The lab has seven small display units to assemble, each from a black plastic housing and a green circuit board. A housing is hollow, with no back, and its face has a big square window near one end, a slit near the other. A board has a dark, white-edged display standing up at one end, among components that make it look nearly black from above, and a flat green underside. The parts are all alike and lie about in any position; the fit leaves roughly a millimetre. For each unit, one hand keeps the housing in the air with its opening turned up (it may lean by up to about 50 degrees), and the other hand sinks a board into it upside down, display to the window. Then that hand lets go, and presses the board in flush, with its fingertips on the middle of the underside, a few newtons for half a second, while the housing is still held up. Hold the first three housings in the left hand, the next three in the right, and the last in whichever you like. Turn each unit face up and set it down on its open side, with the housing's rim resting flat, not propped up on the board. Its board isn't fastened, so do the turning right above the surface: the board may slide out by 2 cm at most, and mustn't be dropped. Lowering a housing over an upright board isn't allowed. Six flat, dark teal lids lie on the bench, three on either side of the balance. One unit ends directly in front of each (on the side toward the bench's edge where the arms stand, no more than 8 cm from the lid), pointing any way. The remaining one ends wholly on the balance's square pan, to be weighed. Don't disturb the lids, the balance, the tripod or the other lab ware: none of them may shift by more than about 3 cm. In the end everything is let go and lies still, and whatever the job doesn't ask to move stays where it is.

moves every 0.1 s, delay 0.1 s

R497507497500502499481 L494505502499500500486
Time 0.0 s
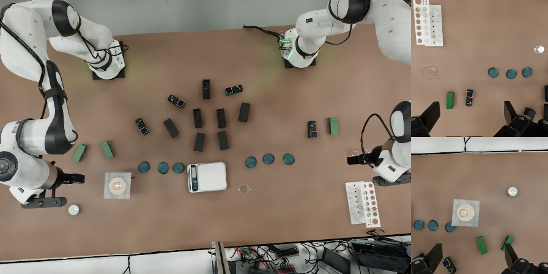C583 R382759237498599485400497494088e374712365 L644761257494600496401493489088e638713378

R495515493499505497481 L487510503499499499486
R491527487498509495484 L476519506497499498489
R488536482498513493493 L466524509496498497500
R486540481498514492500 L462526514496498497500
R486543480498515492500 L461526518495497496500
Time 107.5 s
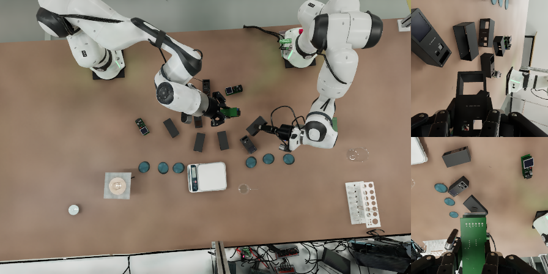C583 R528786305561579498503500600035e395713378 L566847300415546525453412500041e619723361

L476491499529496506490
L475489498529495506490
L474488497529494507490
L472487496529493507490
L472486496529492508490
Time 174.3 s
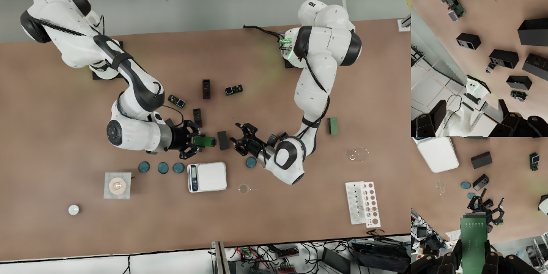C583 R502758274566575501509491599034e386712371 L535822293434547559473558423074e607733353

R508502492494494506490 L493524490475520494500
R506505494497496504490 L492524490476520494500
R505506496499497503490 L492524490476520494500
R504506497499498503490 L492523490476521494500
R503505497500498503490 L492522490476521495500
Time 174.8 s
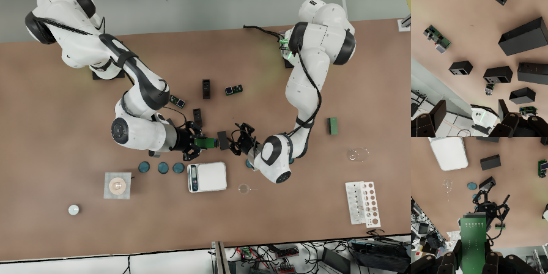C583 R504756272563578498504500600034e390713370 L534830294453567558454537420074e602733356

R503504497 L491521490476521495500
R502503497 L491520490476521495500
R502501498 L491519491476521495500
L491518492477521496500
L492518494477521496500
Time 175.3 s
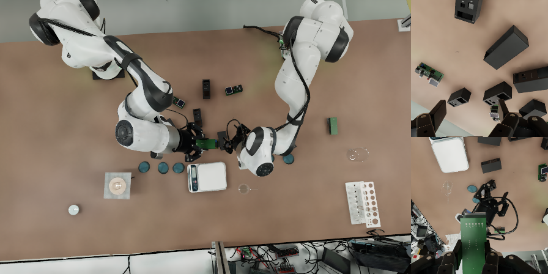C583 R505758271560580498503500600034e393714369 L533838293472582549435521427074e597733360

L492517496478521496500
L493516498478521496500
L492514499478522497500
L492513499478522497500
R500500502 L492513499479522498500
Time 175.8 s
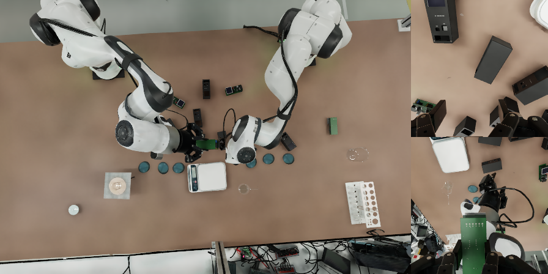C583 R505758270560580498503500600034e393714368 L530847292488593533418510444074e593732365

R500500502 L491512499480522498500
R500500502 L492510500481520499500
R500500502 L492506500484516499500
R500500502 L492503500486514500500
R500500502 L493501499487513500500
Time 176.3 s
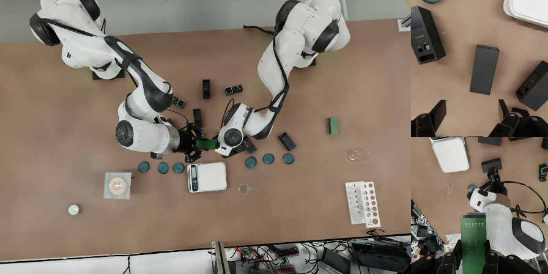C583 R505758270560580498503500600034e393714368 L529853292498599516407504464074e590730370

L493500498488512501500
L493499499489511501500
L492499499490510501500
L492498499490509501500
L492496499492507501500
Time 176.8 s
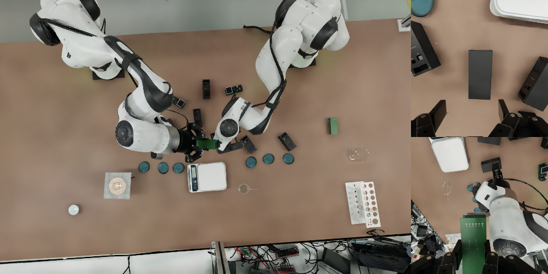C583 R505758271561579498503500600035e393714368 L528856292501600507403503476074e590730372

L492494499494504502500
L493492499495503502500
L494491498495502502500
L494491498496501502500
L493491498496501502500
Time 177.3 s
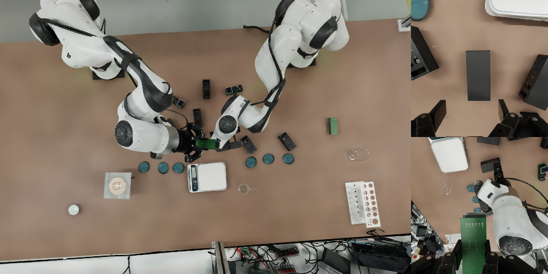C583 R505758271561579499503499600035e393714369 L528857293502600503402503480074e589729373

L494493499497501502500
L496495500
L499498500
hold
hold
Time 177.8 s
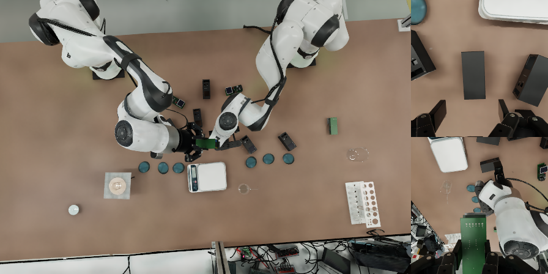C583 R505758271561579499503499600035e392714369 L526855292500600500402500482074e590728375

hold
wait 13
L500504496
L500508493
L502516487
L502523482
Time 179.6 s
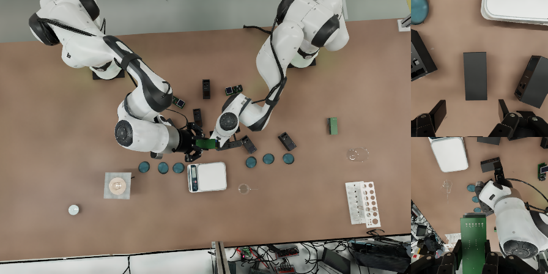C583 R505758271561579499503500600035e392714369 L527856292500600500402500481074e590728374

L500528481
L497531482
L493531488
L491528493
L489521497501502503500
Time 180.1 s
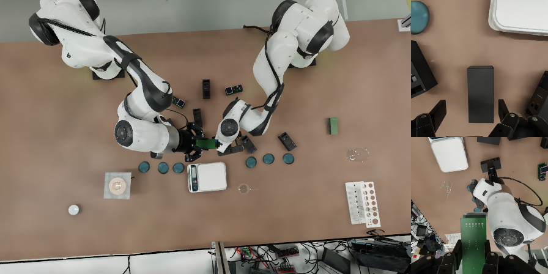C583 R505758271561579499503500600035e392714369 L530865286503600499402503480074e587733370

L489517498501501503500
L489514499502501503500
L490513499502501504500
L490513499502501504500
L490510500502501504500
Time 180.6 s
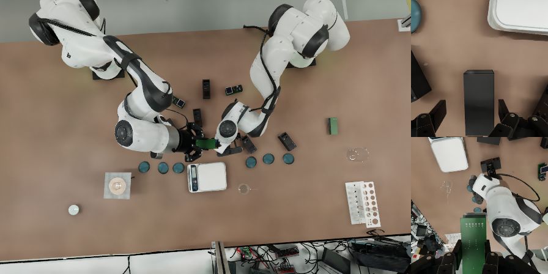C583 R505758271561579499503500600035e392714369 L530870285503600498402503480074e585736368

L491510500502501503500
L490511500502501503500
L490510500502501504500
L490509500502501504500
L490507501502501504500
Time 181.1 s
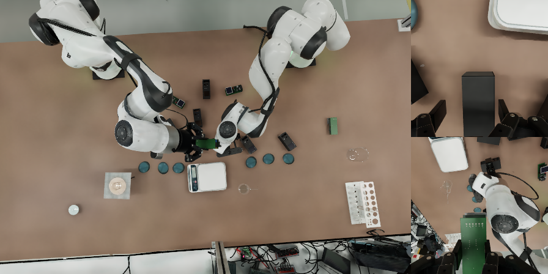C583 R505758271561579499503500600035e392714369 L530873285504600499402503480074e584737367

L491505501502502503500
L490503501502502503500
L490503501502502504500
L492503501502501503500
L496503500
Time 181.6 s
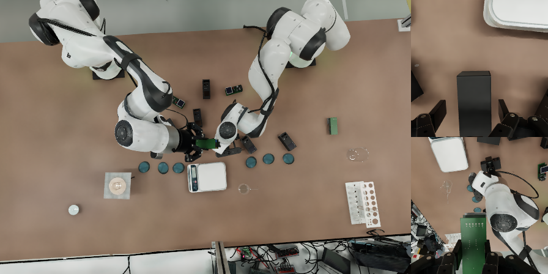C583 R505758271561579499503500600035e392714369 L528874285501600500402501481074e583738367

L498502500
hold
hold
hold
hold
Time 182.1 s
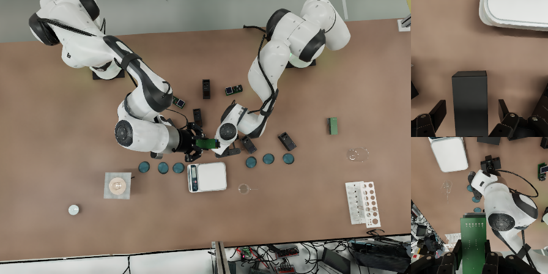C583 R505758271561579499503500600035e392714369 L527875285500600500402500481074e583739366

hold
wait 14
L501499500500500500460
L501499500500500500460
L501499500500500500460
L501499500500500500460
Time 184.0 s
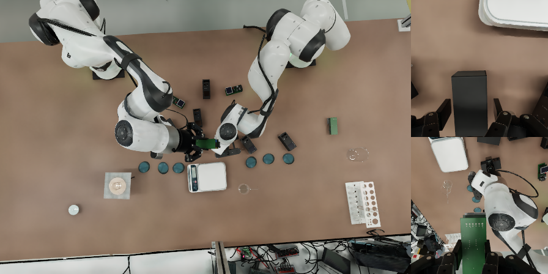C583 R505758271561579499503500600035e392714369 L527875285500600500402500481057e583739366

L501499500500500500460
L501499500500500500460
L501499500500500500460
L501499500500500500460
hold
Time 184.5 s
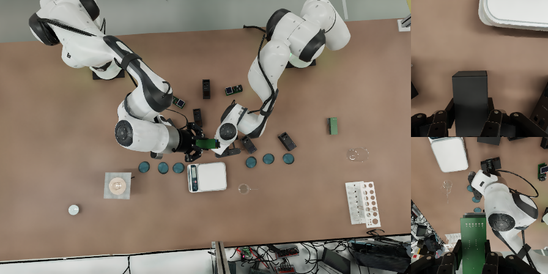C583 R505758271561579499503500600035e392714369 L527874285500600500402500481044e583739366

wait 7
L501499501
L501498501
L501492501
L501485501
L501473502
L502462503
L506461509501503502490
L511463514502505504490
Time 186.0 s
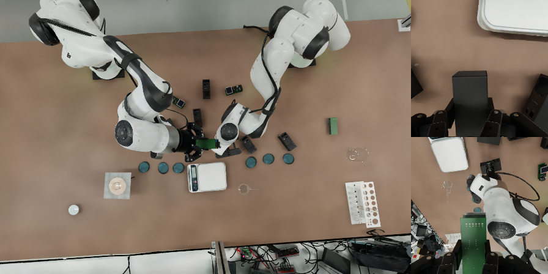C583 R505758271561579499503500600035e392714369 L527867285498600501402498481044e586736367

L516476526503510509490
L520486536504513513490
L516494545503515517490
L512497550501515520490
L506498551499514519490
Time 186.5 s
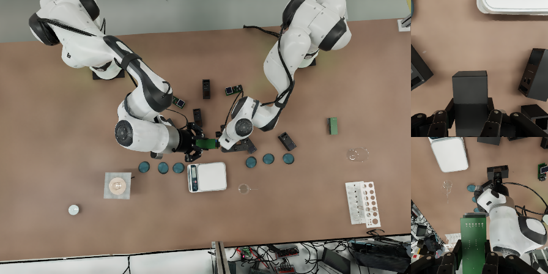C583 R505758271561579499503500600035e392714369 L531860294486599506401486492044e596726371

L503499550497513518490
L500501545496512515490
L500504542495511514490
L500508534496510513490
L501510527496509513490
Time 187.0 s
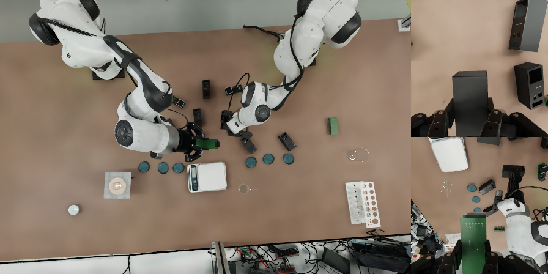C583 R505758271561579499503500600035e392714369 L531861312466594510406465507044e605720375

L503510516497506515490
L504510506498504517490
L505510499499502518490
L504510496501502518490
L501511496502502519490
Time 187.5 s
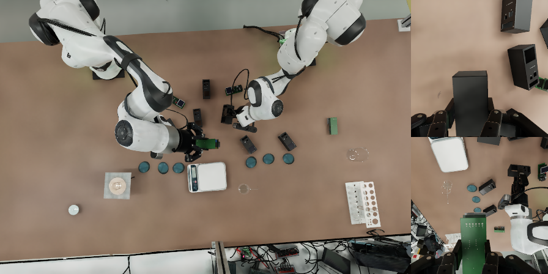C583 R505758271561579499503500600035e392714369 L533865318449585511416448513044e609719373

L499513496503502520490
L497514495503501521490
L497515496503501521490
L497514496503500520490
L497514495503500519490
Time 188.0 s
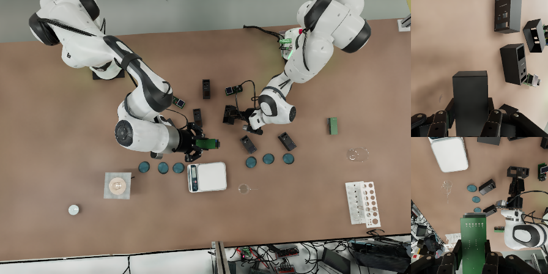C583 R505758271561579499503500600035e392714369 L536867318430570514431429512044e612722365

L496511495502500515490
L496511494502500515490
L495510493503500516490
L495509492502500515490
L496510490502499512490
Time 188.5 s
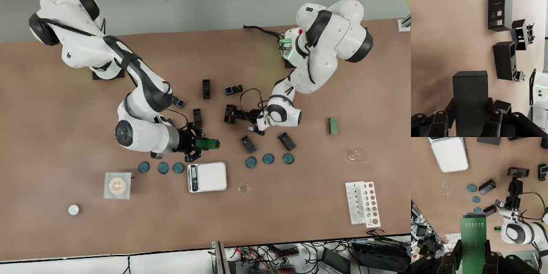C583 R505758271561579499503500600035e392714369 L537869320418555517446416509044e615726358

L495510489501499508490
L493508490501499505490
L492506490500499504490
L492505491
L493505491
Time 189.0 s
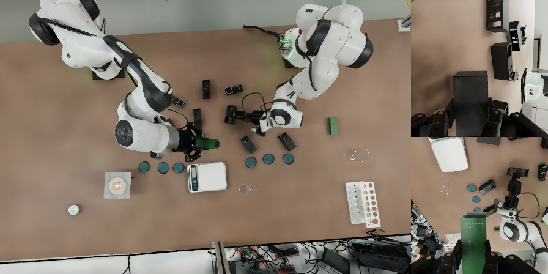C583 R505758271561579499503500600035e392714369 L538871319414549517452413508044e616729353

L495506493
L497505495
L499504497
hold
hold
